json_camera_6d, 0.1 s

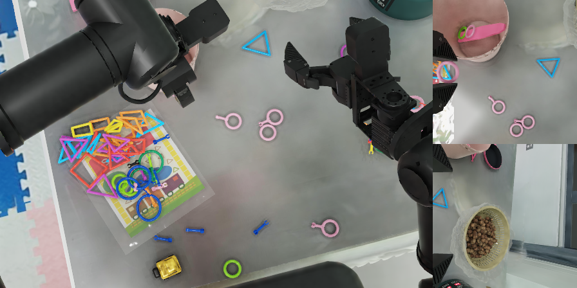R 167 -189 945, -32 -61 72, 92 -38 9, 108. L -71 -103 996, 2 11 99, 54 83 -10, 33. Camera 1110, 0 -21 -98
{"right": {"position": [0.167, -0.189, 0.945], "rotation": [-0.220, -0.696, -0.683, 0.921, -0.380, 0.090], "gripper": 0.108}, "left": {"position": [-0.071, -0.103, 0.996], "rotation": [0.840, -0.542, 0.043, 0.543, 0.834, -0.100], "gripper": 0.033}}

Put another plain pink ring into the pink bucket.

{"right": {"position": [0.167, -0.189, 0.945], "rotation": [-0.220, -0.696, -0.683, 0.921, -0.380, 0.090], "gripper": 0.108}, "left": {"position": [-0.094, -0.147, 1.006], "rotation": [0.821, -0.570, 0.035, 0.571, 0.818, -0.076], "gripper": 0.000}}
